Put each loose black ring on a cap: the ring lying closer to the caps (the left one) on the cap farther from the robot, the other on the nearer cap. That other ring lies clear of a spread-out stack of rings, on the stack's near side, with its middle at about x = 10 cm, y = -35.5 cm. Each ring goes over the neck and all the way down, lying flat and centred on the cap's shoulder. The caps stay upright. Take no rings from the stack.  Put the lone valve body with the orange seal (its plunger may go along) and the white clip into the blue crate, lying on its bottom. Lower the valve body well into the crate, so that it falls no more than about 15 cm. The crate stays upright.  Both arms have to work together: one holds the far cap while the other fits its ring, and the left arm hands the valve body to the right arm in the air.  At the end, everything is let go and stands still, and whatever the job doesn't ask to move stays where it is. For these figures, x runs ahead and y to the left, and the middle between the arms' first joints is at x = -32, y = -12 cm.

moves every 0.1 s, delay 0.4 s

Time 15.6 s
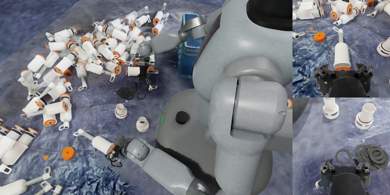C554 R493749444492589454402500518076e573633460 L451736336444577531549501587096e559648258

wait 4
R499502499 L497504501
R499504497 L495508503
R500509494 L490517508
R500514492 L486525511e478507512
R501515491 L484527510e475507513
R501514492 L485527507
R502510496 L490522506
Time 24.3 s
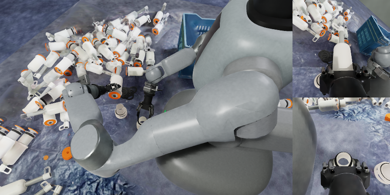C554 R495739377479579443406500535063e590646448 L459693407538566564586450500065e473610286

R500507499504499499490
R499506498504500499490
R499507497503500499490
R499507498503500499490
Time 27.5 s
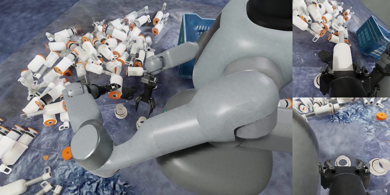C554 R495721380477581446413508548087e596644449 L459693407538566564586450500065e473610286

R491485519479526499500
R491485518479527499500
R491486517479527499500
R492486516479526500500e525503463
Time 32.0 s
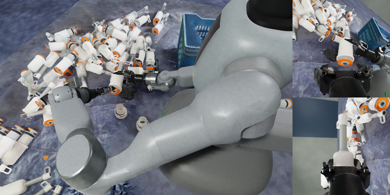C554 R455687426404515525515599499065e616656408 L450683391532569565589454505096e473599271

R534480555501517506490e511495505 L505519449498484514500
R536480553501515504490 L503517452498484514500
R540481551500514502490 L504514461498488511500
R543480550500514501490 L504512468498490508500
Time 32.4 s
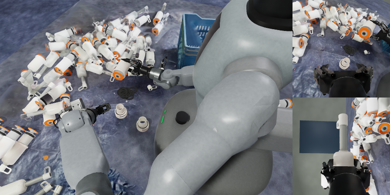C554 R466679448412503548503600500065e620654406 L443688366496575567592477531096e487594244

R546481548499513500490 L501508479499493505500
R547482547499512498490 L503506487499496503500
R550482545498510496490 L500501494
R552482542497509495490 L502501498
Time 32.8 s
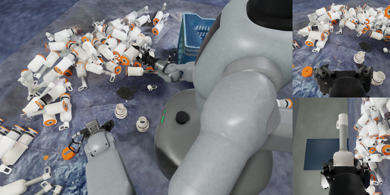C554 R481672469425499566498600500065e625652406 L442694346467573560586496551096e499591231

R555482539497508494490e531479496
R556482537496506493490e531477493
R559484535495505491490
R560483534495505489490
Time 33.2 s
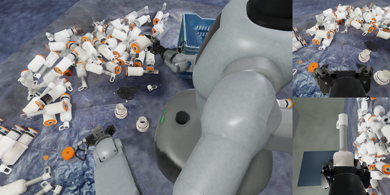C554 R501666487436505577503600495065e635646406 L442696342461572558583500556096e501590229

R559483531495503488490
R559483529494502488490e532463497
R561484529494502487490e528463495
R564483530494502487490
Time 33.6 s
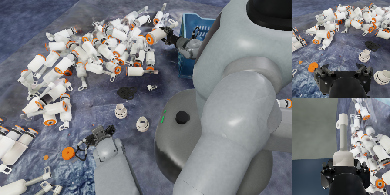C554 R524663501445521581515598485065e649635405 L442696342461572558583500556096e501590229

R564484530493502487490
R563484531494502487490
R563486530494502486490
R566490531493503486490
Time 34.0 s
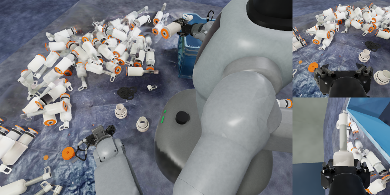C554 R549660511452541578532591472065e662620405 L442696342461572558583500556096e501590229

R566497530492504487490e507478507
R567505528491505487490e504484510
R565518524489506488490
R562526521488507489490
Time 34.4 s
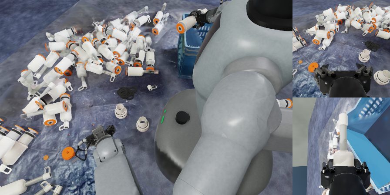C554 R574657520462559571547579460065e669605407 L442696342461572558583500556096e501590229

R556538514487509491490
R550545510486510492490e493509520
R542554504486510493490e490519519
R535557503487510495490
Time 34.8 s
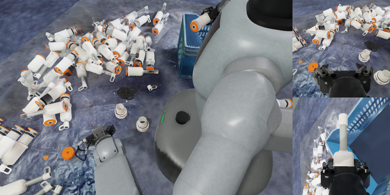C554 R599662529478575562557562445065e671598412 L442696342461572558583500556096e501590229

R531558498487510496490
R528554498489509496490e486522516
R522544497491508497490e486524511
R518537497492507498490
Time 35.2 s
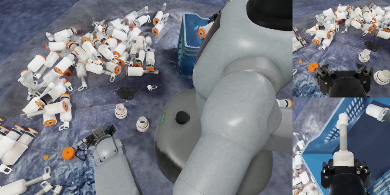C554 R617681531493588547554543428065e669601419 L442696342461572558583500556096e501590229

R514524499495504498490
R510515500497503499490
R506507500e496509500
R504502500e497507498
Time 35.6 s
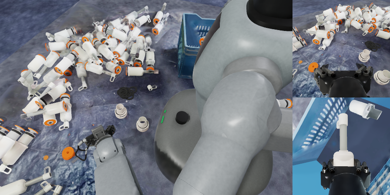C554 R626701530501594534546529416065e664608426 L442696342461572558583500556096e501590229

R503500500
R504500500
R504500500
R504500500
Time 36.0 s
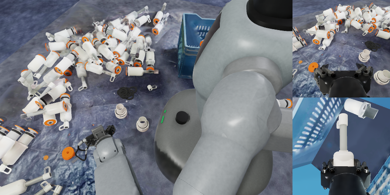C554 R628707530503595530544526414065e662611428 L442696342461572558583500556096e501590229

R504500500
R503501500
R502501500
hold
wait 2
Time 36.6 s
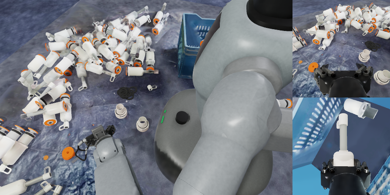C554 R629707530503595530543526414065e662611428 L442696342461572558583500556096e501590229

R502505499499500499490
R505510499498501499490
R509523499496503499490
R513533498495504499490
R518544497493506498490e482521513
R522550497491507498490e476524517
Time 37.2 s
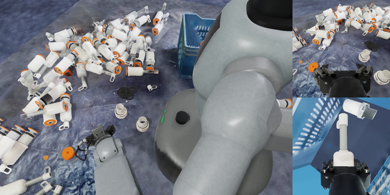C554 R630708529504596529543525413065e661612428 L442696342461572558583500556096e501590229

R520547496492506498490
R521541497493506497490
R515531498495504498490
R512523500496503499490
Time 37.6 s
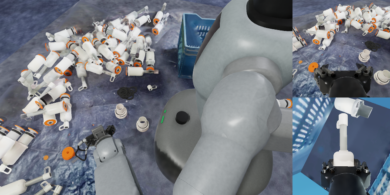C554 R635723529508598521538516409065e656617432 L442696342461572558583500556096e501590229

R509517500497502499490
R507513501
R505509501
R504508500
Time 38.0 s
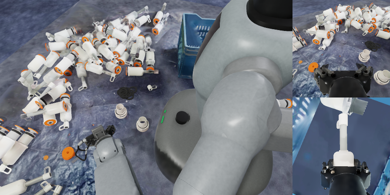C554 R642738527511599511532507405065e648623439 L442696342461572558583500556096e501590229

R502504501501500500533
R500501501500500500533
R500500501500500500526
R500500501500500500508
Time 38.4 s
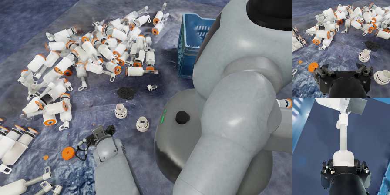C554 R645744526512599509530505405065e645625441 L442696342461572558583500556096e501590229

hold
hold
hold
R497493502502498499500
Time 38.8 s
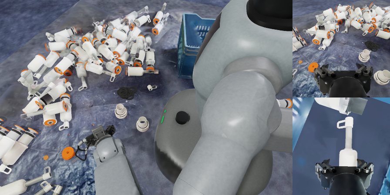C554 R645744527512599509530505405096e644625442 L442696342461572558583500556096e501590229

R496487502504496499500
R492472503508491498500
R489461504510487497500
R482449507513482496500
R480442508516480495500
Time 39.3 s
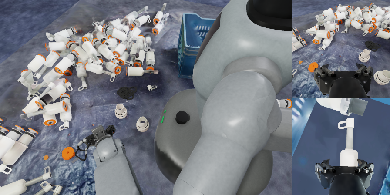C554 R645742527513599511532506405097e646624440 L442696342461572558583500556096e501590229

R479441506517480495500
R480441505516480496500e524476467
R480441504516480496500e521477468
R482441505516481495500
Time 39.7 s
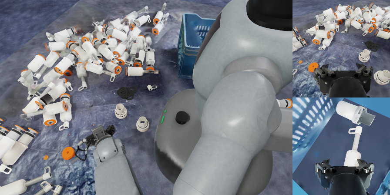C554 R641725530515594530551518416097e657616431 L442696342461572558583500556096e501590229

R481444502516481495500
R479445501516480495500
R478450496515480495500
R475453494515481495500
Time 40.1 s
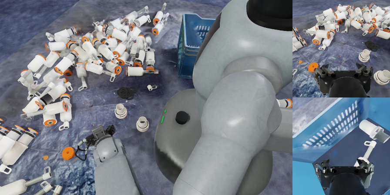C554 R634701534510583555575531441097e667605419 L442696342461572558583500556096e501590229

R470460488515481496500e506485471
R466464484515481496500e504487472
R464473477515481496500
R459479473515480496500
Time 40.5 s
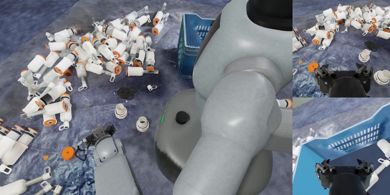C554 R625679535496567574590534474097e673593409 L442696342461572558583500556096e501590229

R455489466514481496500
R452494462514481496500
R449502458513480497500
R449506457513480497500
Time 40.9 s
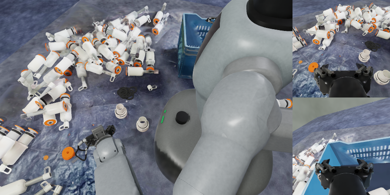C554 R610664529476548585595529510097e675588399 L442696342461572558583500556096e501590229

R449509457513481497500e499507508
R450509458513481497500e498510512
R449509459513480496500
R449508459513480496500
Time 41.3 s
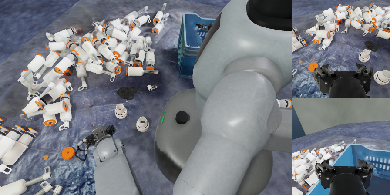C554 R589660515453530583588516544097e675587396 L442696342461572558583500556096e501590229

R449508460513480497500
R449507460514480497500e492528504
R450511461513479495500e491528505
R451513462512480494500
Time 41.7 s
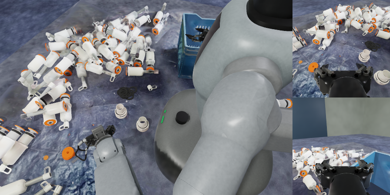C554 R567662497432517571572498570097e674593399 L442696342461572558583500556096e501590229

R452518464511480491500
R451522464509480489500
R454529466507480486466
R456534468505481484466
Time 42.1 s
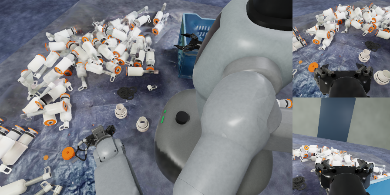C554 R545666481414510549546478586097e670603403 L442696342461572558583500556096e501590229

R463540474502483481476
R467544477501485479493
R474545482499487478500
R479547486498489477500
